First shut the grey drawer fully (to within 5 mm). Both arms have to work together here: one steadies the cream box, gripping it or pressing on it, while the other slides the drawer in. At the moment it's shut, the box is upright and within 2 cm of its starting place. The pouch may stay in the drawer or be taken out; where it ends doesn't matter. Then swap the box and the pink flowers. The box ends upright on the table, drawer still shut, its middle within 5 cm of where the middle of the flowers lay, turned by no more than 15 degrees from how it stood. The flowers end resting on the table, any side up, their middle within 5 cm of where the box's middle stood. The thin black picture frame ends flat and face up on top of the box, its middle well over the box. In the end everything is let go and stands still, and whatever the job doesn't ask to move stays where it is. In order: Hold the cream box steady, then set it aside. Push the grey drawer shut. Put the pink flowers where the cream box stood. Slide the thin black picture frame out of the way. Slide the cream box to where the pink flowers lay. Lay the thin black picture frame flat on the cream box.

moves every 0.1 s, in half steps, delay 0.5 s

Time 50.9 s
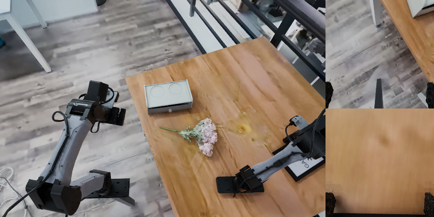C559 R662738342483592535591501541089 L447689349512591539597497477094

R538500451
R543502442501500502500
R542500439501502502500
R533500450
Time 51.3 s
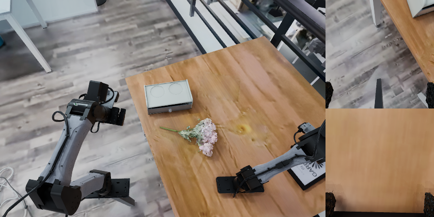C559 R668738332484593534592501540089 L447689349512591539597497477094

R539500442501502502500
R539502437501504502500
R533502448
R529504445501500502500
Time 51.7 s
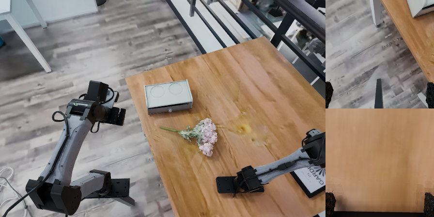C559 R674738324486593535594501535089 L447689349512591539597497477094

R522504450501498502500
R521502452
R520502455501496502500
R516504460501494504500
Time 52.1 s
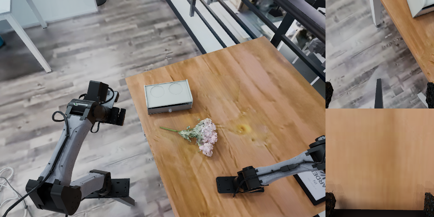C559 R680737315489593535596501529089 L447689349512591539597497477094

R512504468501492504500
R507504472501492504500
R506504475503492501500
R506504475503492501500
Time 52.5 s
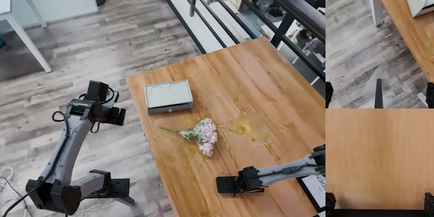C559 R684737308490593536597500525089 L447689349512591539597497477094

R508506474503492501500
R510506473501492502500
R507506478501492502500
R505506485501492502500
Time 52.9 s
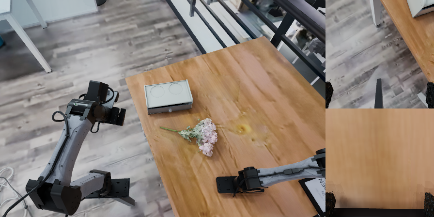C559 R686737304490593536597501524089 L447689349512591539597497477094

R502506489503492501500
R501506491503492501500
R501506491503492501500
R501506491503492501500
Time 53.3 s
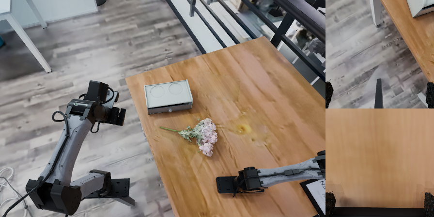C559 R687737301491593536597501524089 L447689349512591539597497477094

R501506491503492501500
R502504493
hold
hold
hold
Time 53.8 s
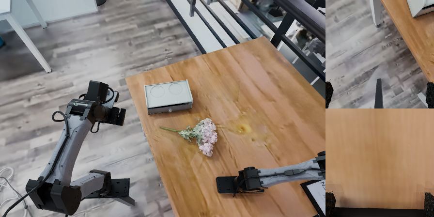C559 R687737300490593536597501525089 L447689349512591539597497477094

hold
R493490524
R486480545
R483448548498502501460
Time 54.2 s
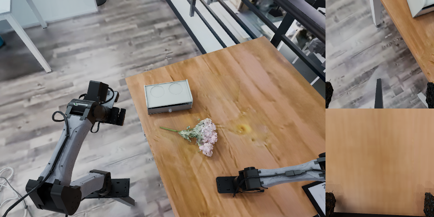C559 R688738299488592536596501528089 L447689349512591539597497477094

R482416546500504500460
R466392554498506501467
R454374561496508499487
R439386566493508498493
R423412572492508503500
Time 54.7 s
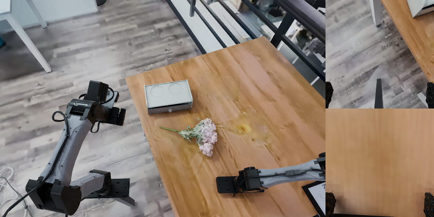C559 R687738301488592536596502529080 L447689349512591539597497477094

R413440567492508507500
R431462546494510506500
R433466545493512505500
R430462548492512503500
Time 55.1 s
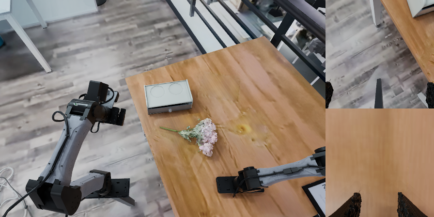C559 R684728308487593534595502530038 L447689349512591539597497477094

R424458556492512501500
R441458550494510496500
R441464549494510496500
R438468547494512496500
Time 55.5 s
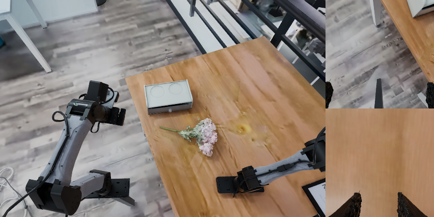C559 R674721318484594531595506531038 L447689349512591539597497477094

R429470553494512496500
R445470547495512493500
R447470548497512491500
R445474549497514491500
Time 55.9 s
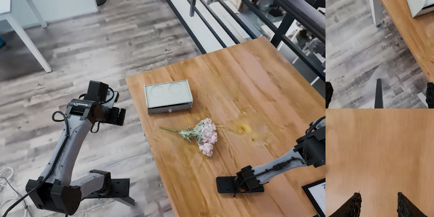C559 R663718325482595526595510531038 L447689349512591539597497477094

R436476554497514491500
R450476550500512489500
R452476549502514489500
R448476550502514489500
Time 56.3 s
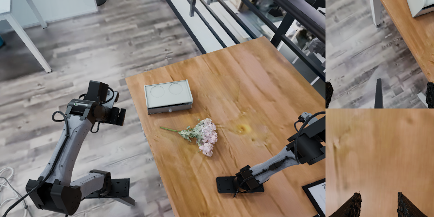C559 R653716332480596522594513531038 L447689349512591539597497477094

R437476556500514489500
R448476552502512489500
R450478550502514489500
R447480548502516489500
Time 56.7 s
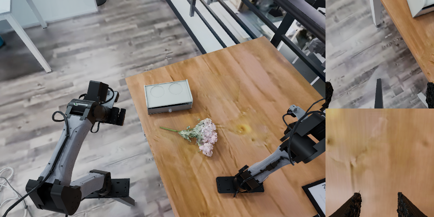C559 R643714339480596518594514530038 L447689349512591539597497477094

R436480554504516488500
R447480548507514489500
R449478548507514489500
R446478551507516489500
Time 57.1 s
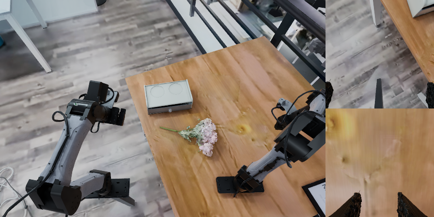C559 R633713346481597514595514529038 L447689349512591539597497477094

R438478558507516489500
R447476553511512490500
R452476555511514490500
R451474560512516487500
